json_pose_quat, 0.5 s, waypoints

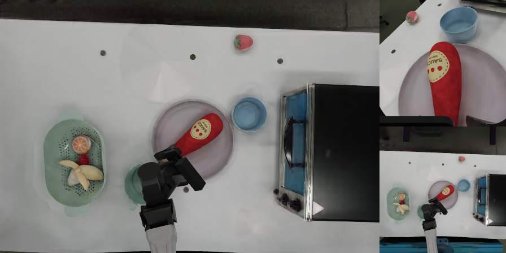R 442 38 84, 61 -47 -64, -75 -59 -29, 68. Camera 516 27 1046, 2 -2 -100, 2 -100 2
{"arm": {"position": [0.442, 0.038, 0.084], "rotation": [0.057, 0.787, -0.447, 0.420], "gripper": 0.068}}

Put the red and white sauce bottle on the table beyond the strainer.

{"arm": {"position": [0.463, 0.026, 0.036], "rotation": [0.054, 0.800, -0.431, 0.415], "gripper": 0.069}}
